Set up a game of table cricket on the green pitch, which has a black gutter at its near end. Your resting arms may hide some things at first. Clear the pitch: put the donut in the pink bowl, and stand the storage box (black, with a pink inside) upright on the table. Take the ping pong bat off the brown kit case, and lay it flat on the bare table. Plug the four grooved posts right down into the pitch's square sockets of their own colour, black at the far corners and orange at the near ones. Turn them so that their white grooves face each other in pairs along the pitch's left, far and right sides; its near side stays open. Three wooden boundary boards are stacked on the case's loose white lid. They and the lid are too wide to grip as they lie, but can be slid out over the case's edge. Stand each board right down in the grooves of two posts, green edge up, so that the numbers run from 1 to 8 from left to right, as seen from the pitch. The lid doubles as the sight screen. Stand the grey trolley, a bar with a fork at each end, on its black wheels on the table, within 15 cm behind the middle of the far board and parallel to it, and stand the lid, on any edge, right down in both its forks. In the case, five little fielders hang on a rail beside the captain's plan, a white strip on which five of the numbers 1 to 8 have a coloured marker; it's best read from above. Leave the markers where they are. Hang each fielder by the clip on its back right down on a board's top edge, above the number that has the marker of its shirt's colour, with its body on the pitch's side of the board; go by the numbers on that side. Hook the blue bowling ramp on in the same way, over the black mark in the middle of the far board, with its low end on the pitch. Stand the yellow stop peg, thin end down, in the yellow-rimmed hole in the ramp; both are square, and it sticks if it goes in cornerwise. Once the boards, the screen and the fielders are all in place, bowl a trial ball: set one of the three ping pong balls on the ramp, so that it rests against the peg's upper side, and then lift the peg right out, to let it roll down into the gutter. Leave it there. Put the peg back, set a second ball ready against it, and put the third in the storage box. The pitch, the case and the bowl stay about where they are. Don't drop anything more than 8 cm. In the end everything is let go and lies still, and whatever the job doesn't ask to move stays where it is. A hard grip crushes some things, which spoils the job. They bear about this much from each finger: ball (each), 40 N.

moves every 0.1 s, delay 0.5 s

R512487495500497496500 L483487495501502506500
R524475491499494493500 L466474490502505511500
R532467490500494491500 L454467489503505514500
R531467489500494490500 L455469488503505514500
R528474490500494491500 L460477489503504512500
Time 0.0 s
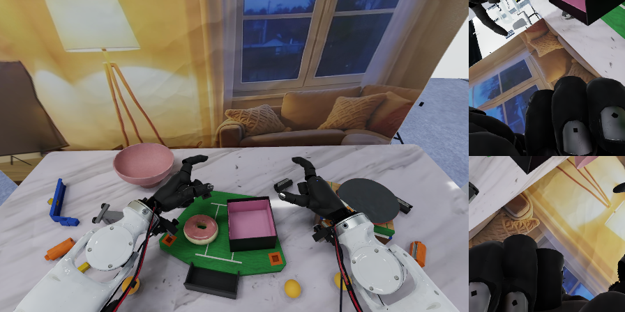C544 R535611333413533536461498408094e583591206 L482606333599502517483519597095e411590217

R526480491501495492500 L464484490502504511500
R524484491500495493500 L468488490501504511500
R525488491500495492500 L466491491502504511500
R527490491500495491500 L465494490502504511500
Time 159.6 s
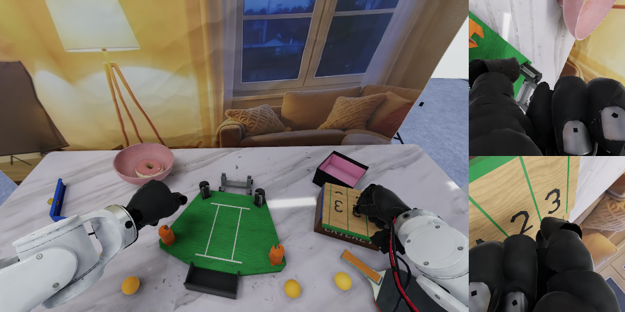C544 R577617324443566549420466451000e613565206 L454613323491590543552468579031e383564221

hold
hold
hold
hold
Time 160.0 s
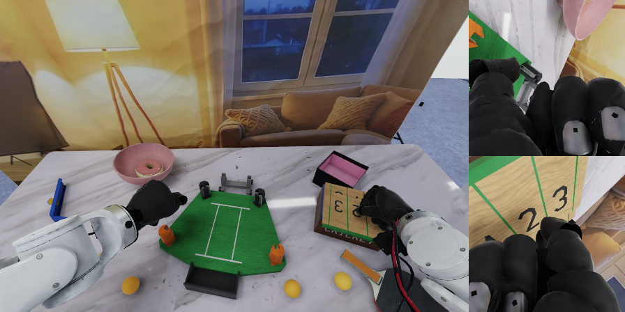C544 R579618323444566549419466452000e615561207 L454613323491590543552468579031e383564221

hold
R498482497501505506532
R497464493502511512532
R496461493503512513518
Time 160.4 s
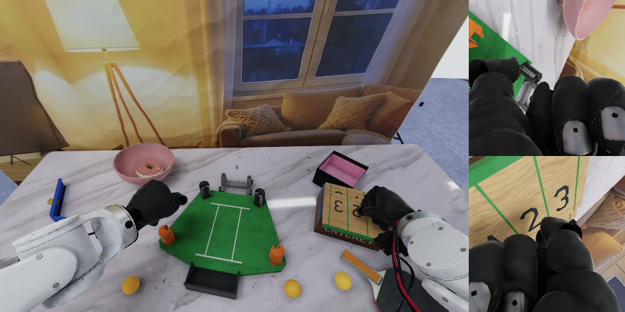C544 R579618323444566549419466453000e616560208 L454613323491590543552468579031e383564221

R495469492503512513500
R495481492503513514500
R495489492503513514500
R495496491502512514500
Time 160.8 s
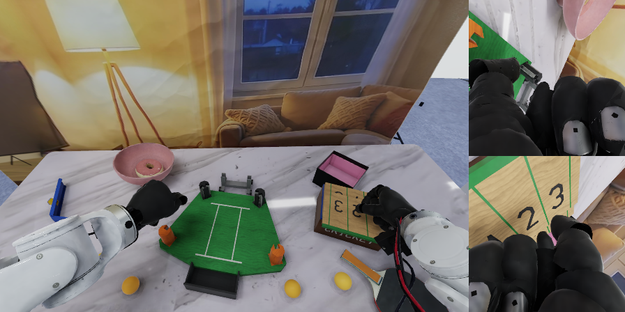C544 R578611322442561555418459460027e616560206 L454613323491590543552468579031e383564221

R495498491502512514500
R496500491502513514500
R495502491502513514500e481521488
R495503492502513515500e480519489
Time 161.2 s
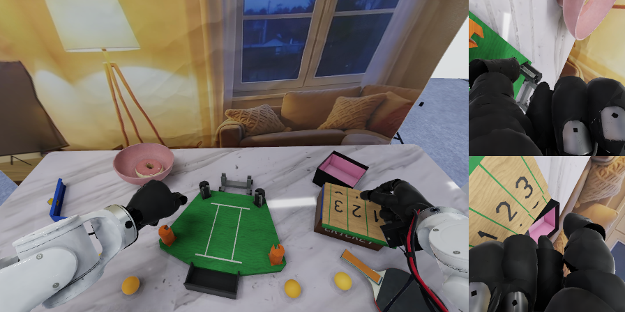C544 R577602319443547568421445473028e613564200 L454613323491590543552468579031e383564221

R495504492502513514500
R495504491503513514500
R495505491503513515500
R496506491502513515500
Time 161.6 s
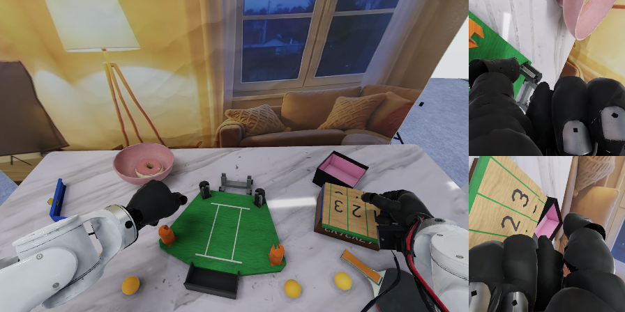C544 R575602315449534579430430485028e605574195 L454613323491590543552468579031e383564221

R496505491502513514500
R495505491502513514500
R495507492502513515500
R495509492502513515500
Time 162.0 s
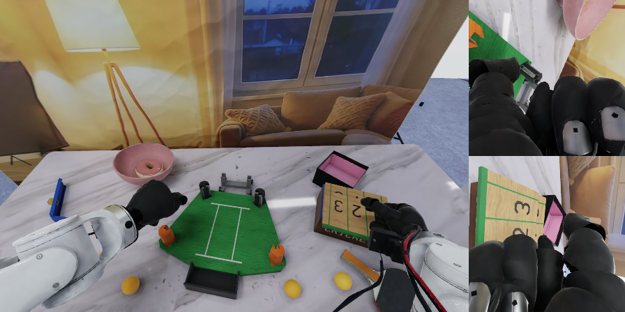C544 R573604312460520589444418493028e596581191 L454613323491590543552468579031e383564221

R495511491502513514500
R495515490501512514500
R495519490501512514500e465509487
R496527491501512513500e465507487
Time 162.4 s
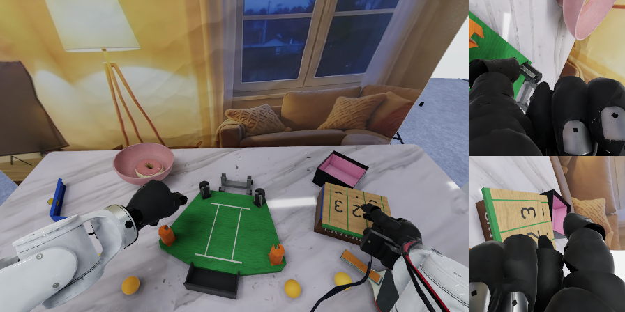C544 R572605309474510596461408499028e586587186 L454613323491590543552468579031e383564221

R497531492501511512500
R498529493500508509500
R498518496500504504500
R499514500500503503500
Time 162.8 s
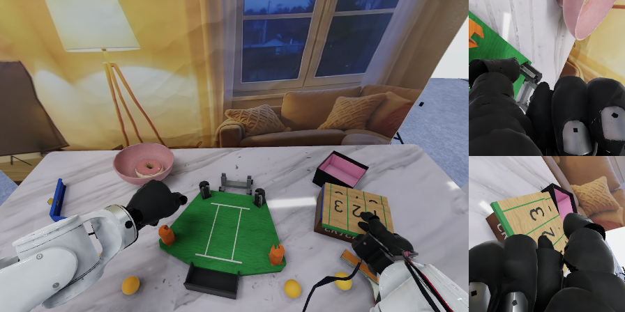C544 R570610306491503600480402501028e575591183 L454613323491590543552468579031e383564221

R500514503500503504500
R500514504500503504500
R502511504500503502500
R502509503500502502500
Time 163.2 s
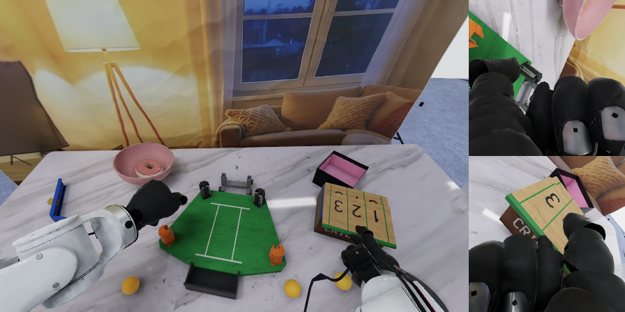C544 R569620304502501600493400501028e566592180 L454613323491590543552468579031e383564221

R501507503500502502500
R502507503500502502500
R501507503501502502500
R502507502
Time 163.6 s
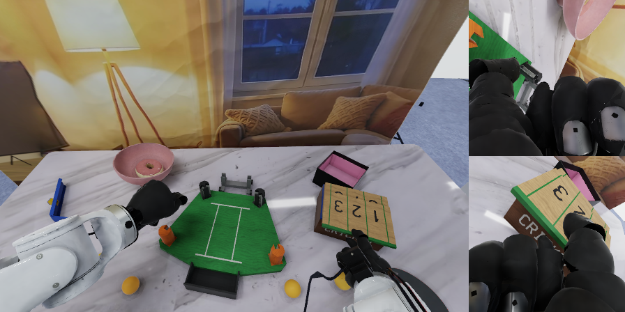C544 R569624305506501600497400501028e564593181 L454613323491590543552468579031e383564221

R501505501
hold
hold
hold
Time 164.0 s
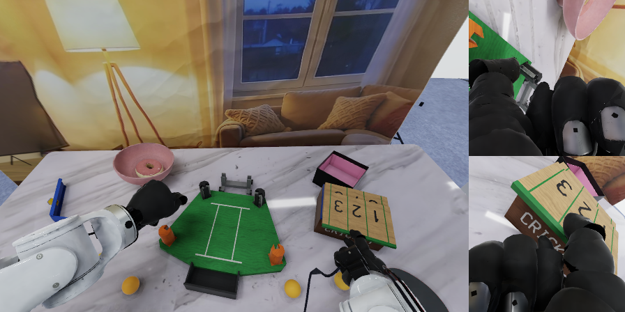C544 R569628306508500600500400500028e563594182 L454613323491590543552468579031e383564221

R502500504
R503500508
R503500509501501501500
R503501508
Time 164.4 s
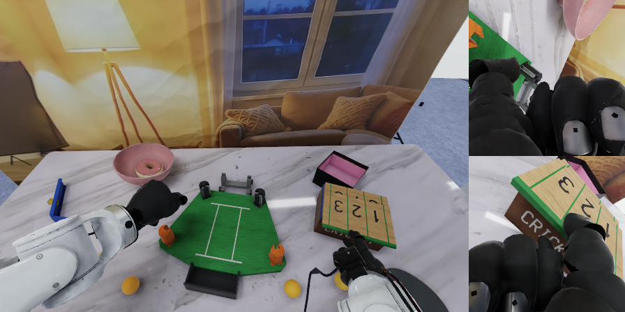C544 R569629307509500600500400500028e563594183 L454613323491590543552468579031e383564221

R503501507
R503500507
R502500507
R501500504
hold
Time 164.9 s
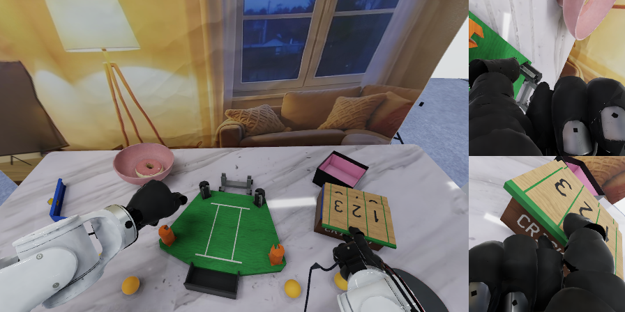C544 R571629310510500600501400499028e563595185 L454613323491590543552468579031e383564221

hold
hold
R501500500500500500470
R501500500500500500470
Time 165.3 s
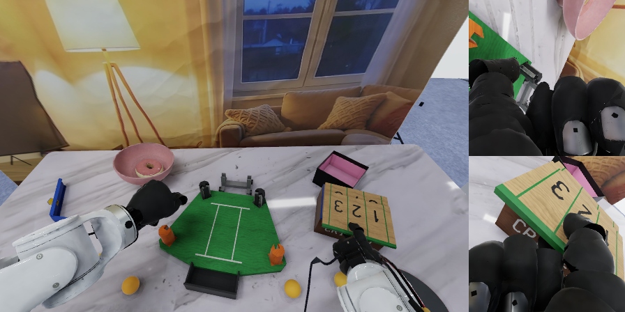C544 R571629312510499600501400499029e563595187 L454613323491590543552468579031e383564221

hold
hold
hold
hold
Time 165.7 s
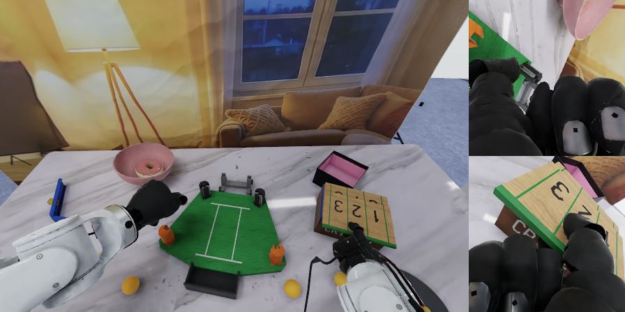C544 R571629312510499600501400499005e563595187 L454613323491590543552468579031e383564221

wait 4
R496486498502500499500 L490497500498496496500
R493471496504499498500 L479494499496493492500
R489466496505498498500 L474492500496492493500
R484469500509496495500 L470491500496491492500
R477472504513494492500 L467490500495490490500
R482485503509495495500 L475494500497494494500
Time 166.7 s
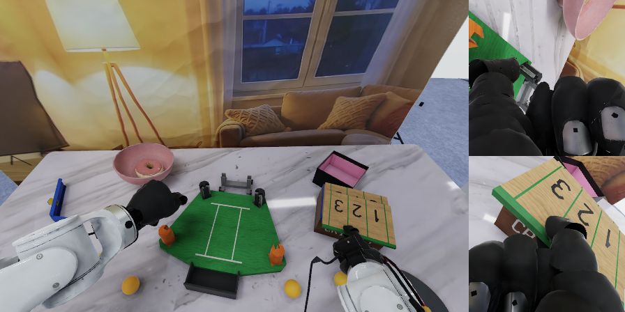C544 R572627312510499599500400499004e563595187 L453613322493591541550468580031e382563221

R482486503509495495500 L475493500497493494500
R479478505513495492500 L469492499494490490500
R482487502508496495500 L476493501497493495500
R483489502508495495500 L475493501497493495500
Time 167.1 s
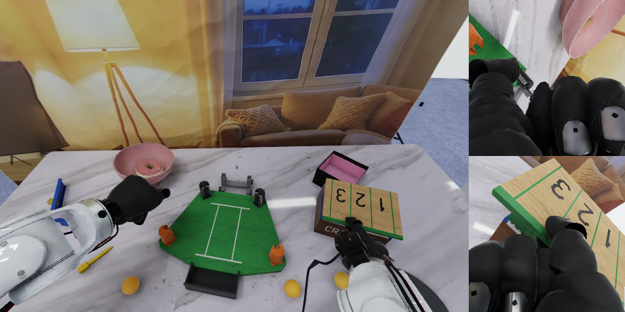C544 R567615312506488599494401488004e563594184 L444610322500594534536468587031e378558218

R481483505513493491500 L470492499495491490500
R485490503508495495500 L474493502498494495500
R485492503508495495500 L489499500
R481484505513493491500 L499501499
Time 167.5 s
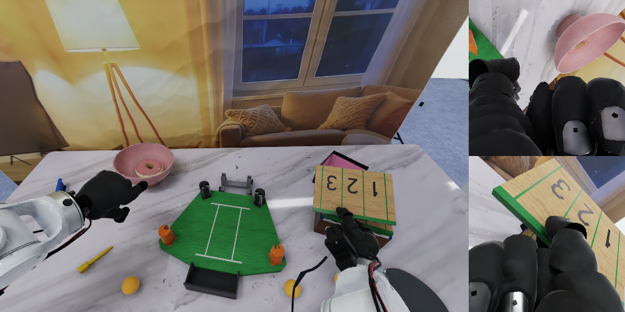C544 R560607314497472596486405472004e565594183 L432606322508595529522470593031e374549214

R486492503508495494500
R488493503506496495500
R486489504509495494500
R485489504509495494500
